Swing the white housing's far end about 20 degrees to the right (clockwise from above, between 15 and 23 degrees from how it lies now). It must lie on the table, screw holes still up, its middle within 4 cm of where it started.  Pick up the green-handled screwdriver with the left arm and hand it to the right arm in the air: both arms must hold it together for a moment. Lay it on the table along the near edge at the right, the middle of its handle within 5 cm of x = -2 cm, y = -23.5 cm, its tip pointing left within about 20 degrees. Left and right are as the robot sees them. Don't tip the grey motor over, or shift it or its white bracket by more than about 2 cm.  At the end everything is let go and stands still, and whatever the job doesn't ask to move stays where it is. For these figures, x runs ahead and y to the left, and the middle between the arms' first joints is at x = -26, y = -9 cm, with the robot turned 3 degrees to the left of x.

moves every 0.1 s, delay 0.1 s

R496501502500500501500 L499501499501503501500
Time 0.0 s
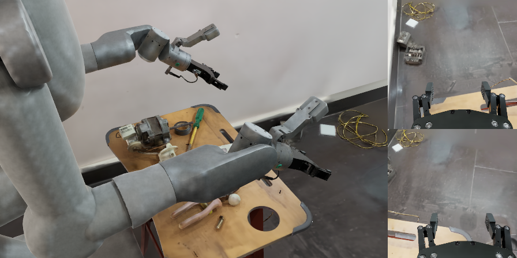C538 R567659417569557545555499417070e452623349 L518664519577559524529500404070e395624473

R492502503500501502500 L498502499502505502500
R489503505500501503500 L496503499505509504500
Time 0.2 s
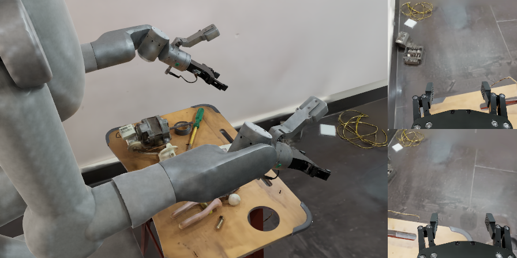C538 R566659417569557544555499416070e451623350 L518664519577560522527501404070e394624474

R487503506500501503500 L495504497506513506500
R483504508499501504500 L493505498507515507500
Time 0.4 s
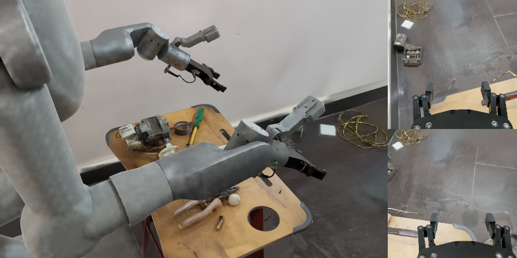C538 R564659418568559544554500416070e450624351 L518665518577561518519505402070e393623477

R478506510499502505500e491502502 L493505499507516506500
R475506512499502505500e490502502 L493505499508517506500
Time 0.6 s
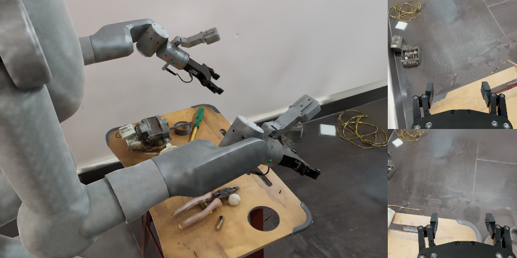C538 R561660419567561542553501415070e448624351 L516666517576564512507510401070e392622483

R474506511499501505500 L493505499508516507500
R474506512500502506500 L494504498508516507500
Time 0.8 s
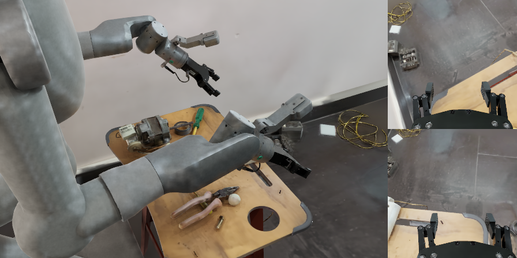C538 R556661421565564541552502414070e446624352 L515667516574567506494515401070e390619489

R473507512500502507500 L494504499508516506500
R472506514499502507500 L494504499507516506495
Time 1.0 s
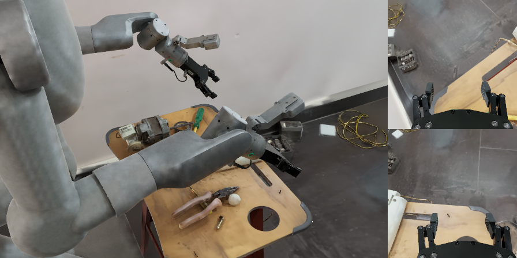C538 R551662423563567539550504413070e443625354 L513668515571570501482519404070e390617494

R473506513499502506500e490501505 L493505499507516507495
R473506514500502506500e491500502 L494504499508516507500
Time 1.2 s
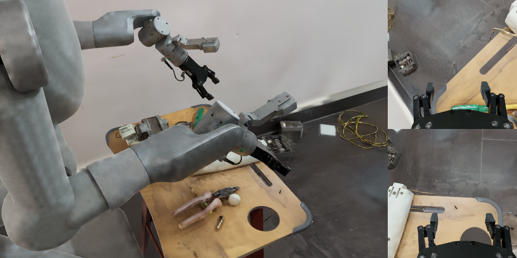C538 R545663426561570538548505412070e441625357 L512669514567574496470523407067e391614499

R473507510499502506500 L494504499508517506500
R472506512499502506500 L494504499507516506500
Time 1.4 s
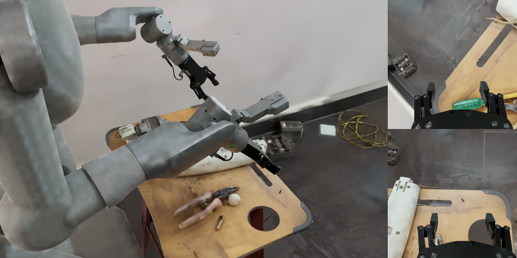C538 R540665428558573536546507412070e439625358 L511670513563577492457526413065e392611502

R472506513499502507500 L494504500507516507500
R472506513500502507500e491499506 L495503499507516506500
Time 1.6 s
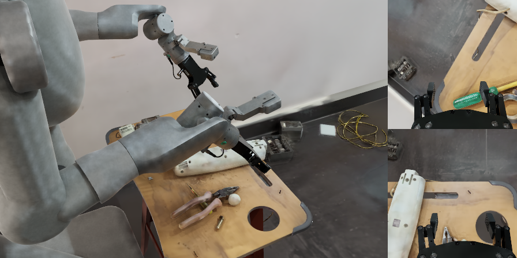C538 R535666430556576534544508411070e436625360 L509672513558581488446527420065e394608506

R473505513500502506500e493499503 L495503499508516506500
R473506511498501506500 L493504498508516506500
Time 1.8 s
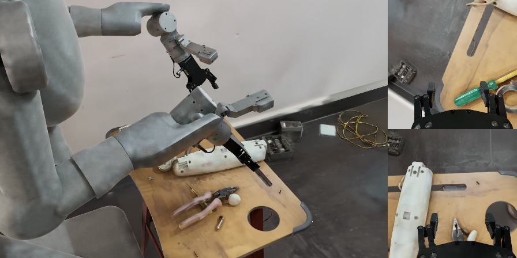C538 R530667432553578533542510410070e434625362 L508673512553584486436528429065e396606508

R472506513499502507500 L494504498507516506500
R472506513500502506500 L494504499507516507495
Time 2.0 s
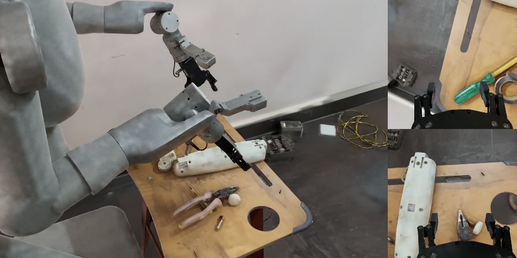C538 R524668434550581531541510409070e431624364 L506674511547587484426529439065e398604510

R472506513500502506500e493499503 L495503499507516506495
R472506512499502507500e499500498 L496503498507516506500
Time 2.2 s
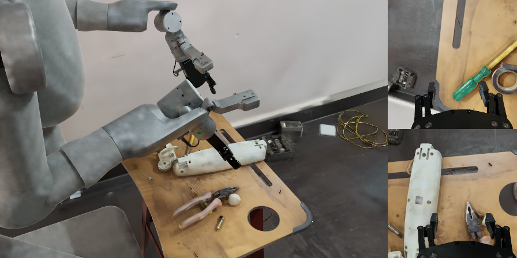C538 R519669437546583530538512408070e429624367 L505675511541590484418528450063e400602511

R474506511498502506500 L495504497507516506500
R475506511499502505500 L495504496507516506500
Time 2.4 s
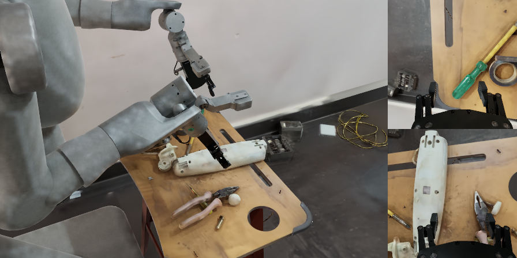C538 R513671439543586529536513408070e428624366 L503676510534593484412526461061e403600512

R474506513500502506500 L494504497507516506500
R474507511499502506500 L495504496507516506500e516487505
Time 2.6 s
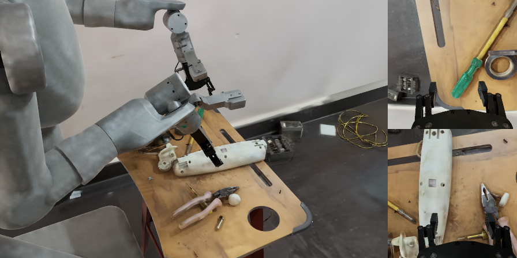C538 R508672441540587528534514407070e428624367 L502677510528595485407524473061e406599512

R476506511499502505500 L495504497506516506500e516486505
R486503507499501503500 L498501501504510504500
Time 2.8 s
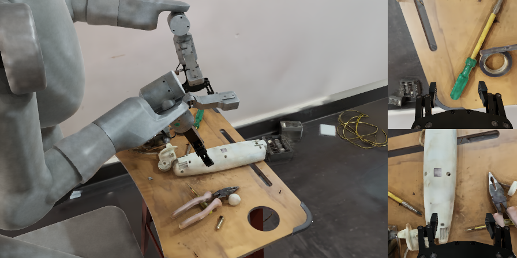C538 R503673443537589526531515406070e427624367 L500678508522596486403520486061e408597513

R488502506499500503500e507501497 L499501501504508503500
R488502507500501503500e507501497 L497502498505510504500
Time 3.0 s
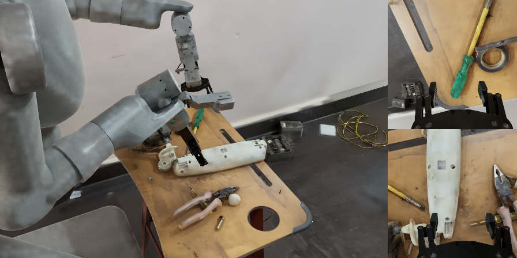C538 R500674445534590525530515406070e428624367 L500678509519597487402518493061e411595513

R489503505499501502500 L496502497504509504500
R492502503 L498501498502506502500e507490504
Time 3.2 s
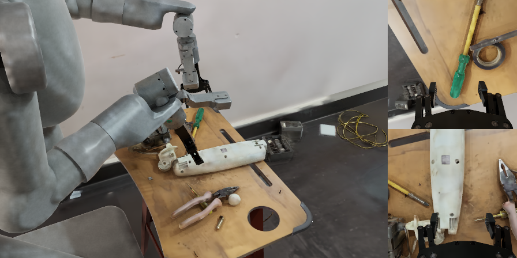C538 R497674446533591525529515406070e429624367 L499679508515598489401515500061e412594513

R492502504500500502500e509502495 L497502499503507503495e509488504
R491503503e512502492 L497502503505509504495
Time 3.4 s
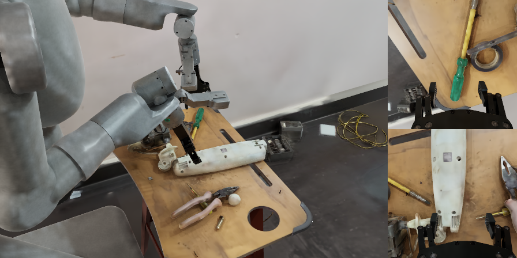C538 R495674447532592525529516405070e429624367 L499679507513599490401513505060e414593513

R496502501499500501500 L498502500504509503500
R497501502 L499501499503505502500
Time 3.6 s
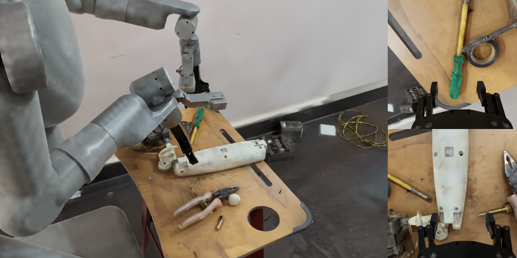C538 R494675447531592524528516405070e431624365 L498680508510599492401511512057e416591513

R496501503e509501496 L498501499502504502500
R494501503500501501500e510501495 L498501499502504502500e506490503
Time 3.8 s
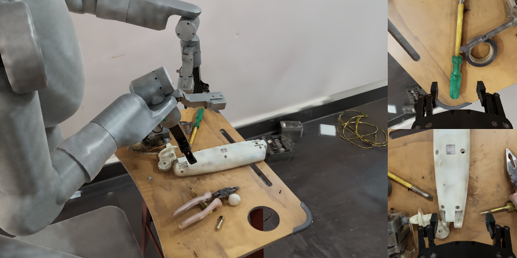C538 R493675448530592525528516405070e432624365 L498680507508599494402509515057e417591513

R496502501 L498501499502504502500e507488504
R497501501 L500499504502502501500
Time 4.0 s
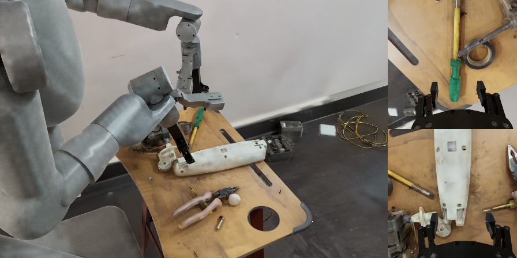C538 R492675448529592524527516405070e433624364 L497680506506600494402507518057e418590514

L501499503
hold
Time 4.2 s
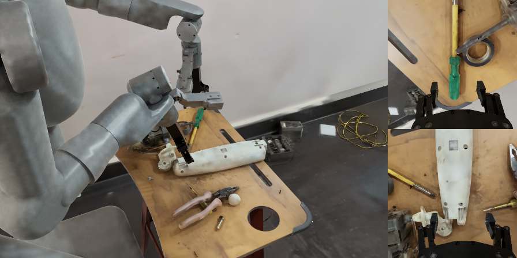C538 R491675448529592524527516405070e433624364 L497680507506600495402507519057e418588514

hold
hold
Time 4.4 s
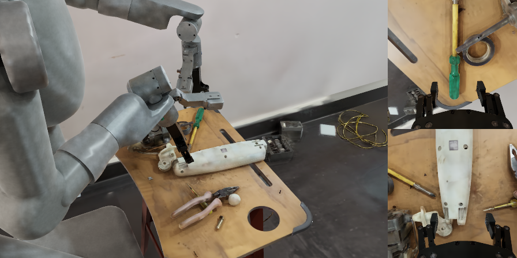C538 R491675448529592524527516405070e433624364 L497680507506600495402506519057e419588514

R501508503 L501507501500501500493
R502516507499499501500 L502514502500500499493
R505522510 L502523503500500500484
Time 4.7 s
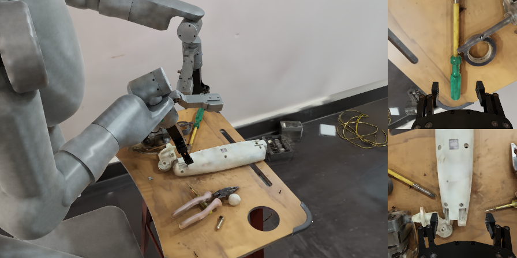C538 R491678449529593524527516405070e434624365 L498682508506600495402507520053e419589513

R506522512e522499501 L501527503500500501487
R504516509e521499498 L501520502500500501492
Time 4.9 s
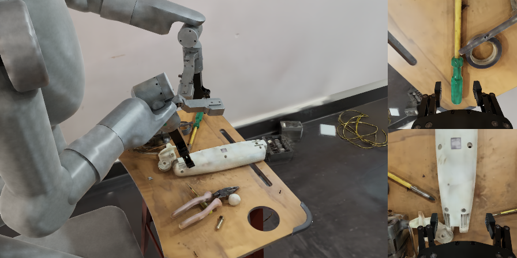C538 R492683451528593524527516405070e437624365 L499686508507600495402508520043e421590511

R506514504 L500516501500500501495
R504513504 L501515500
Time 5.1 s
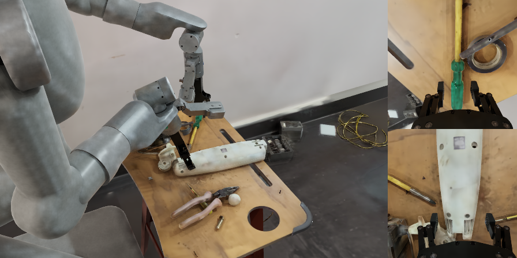C538 R493686453528593524528516405070e441624365 L499690509506600495402507520038e423591509

R503513502 L500514499e507500495
R502509502e514499496 L499510499e505499497
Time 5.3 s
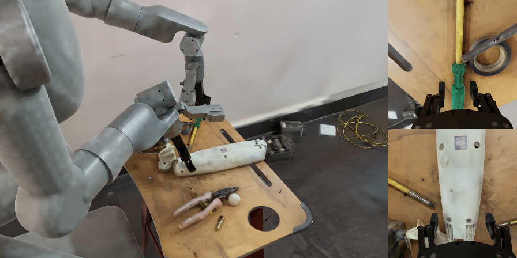C538 R493689454528593524528516405070e442624365 L499693509506600495402507520036e424592508

R502507502e515499495 L500506502
R505506501 L500506500
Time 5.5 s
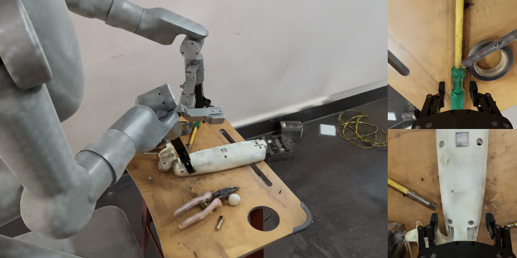C538 R493691454528593524527516405070e444624365 L499695509506600495402507520036e425592507

R503506502 L500507500
R502507502 L499508500
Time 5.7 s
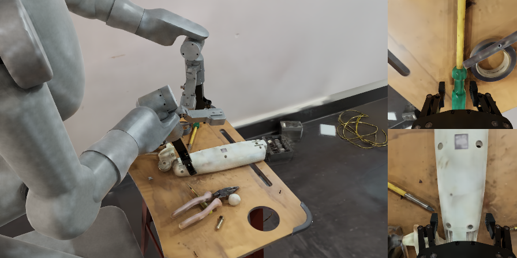C538 R493692454528593524528516405070e446624365 L500696509506600495402507520036e426592506

R502506502e512498497 L499508499
R501503502e513498496 L499505499
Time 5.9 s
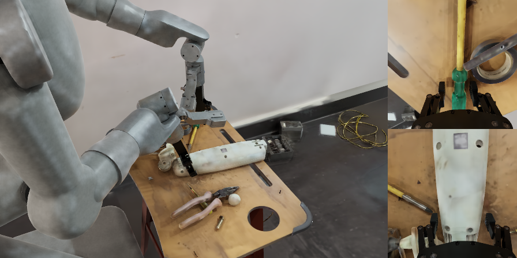C538 R493694455528593524528516405070e447623365 L500697509506600495402507520036e427593505

R504501499 L499503500
hold
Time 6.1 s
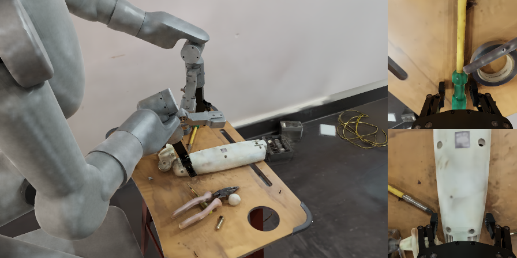C538 R494694455528593524528516405070e449623364 L500698509506600495402507520036e427593505

hold
hold
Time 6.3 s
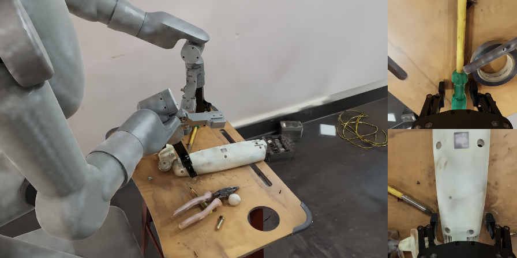C538 R494694455529593524528515405070e449623364 L499698509506600495402507520036e427593505

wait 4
R500500500500500500475 L500500500500500500464
R500500500500500500475 L500500500500500500464
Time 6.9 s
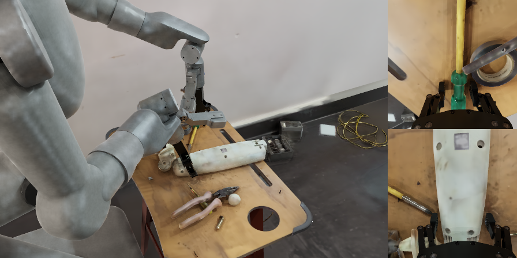C538 R494694455529593524528516405066e450623364 L499698509506600495402507520029e427593505

R500500500500500500483 L500500500500500500477
R500500500500500500487 L500500500500500500484
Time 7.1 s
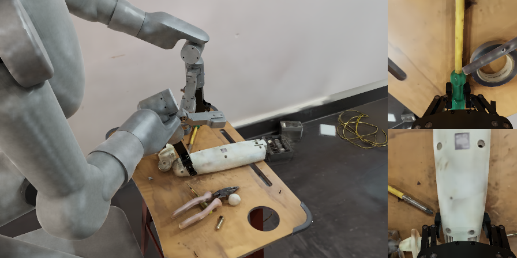C538 R494694455528593524528516405059e450623364 L499698509506600495402507520016e427593505

R500500500500500500487 L500500500500500500484
R500500500500500500487 L500500500500500500484
R502500501500502500490 L506496506
R504500502500505500490 L512492512
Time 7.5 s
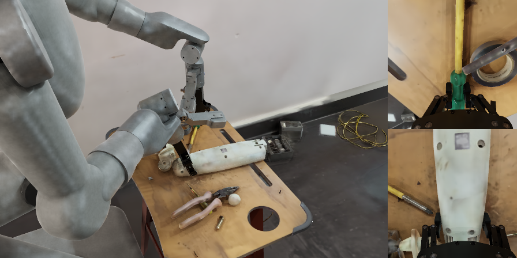C538 R494694455529593524528516405059e450623365 L500698509506600495402506520016e428593504

R506499503500508500490 L516481515499498500490
R507499503500509500490e506497508 L518472515498496499490
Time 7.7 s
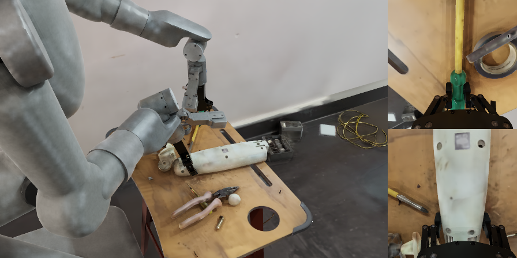C538 R495694455530593522523516404059e449623366 L501696512505600495402506520016e430592503

R505499503500506500490e509497504 L515477512498497499490
R508499503500506499490 L510474505496495500490
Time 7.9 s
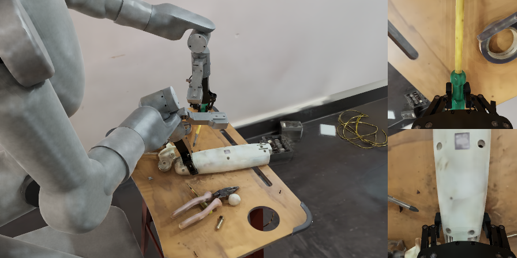C538 R496694456530593521517516403059e450622367 L504691514505600493402506518016e432590503

R509500504500510499490 L508467500495493501490
R506499504500508500490 L509472503496494499490
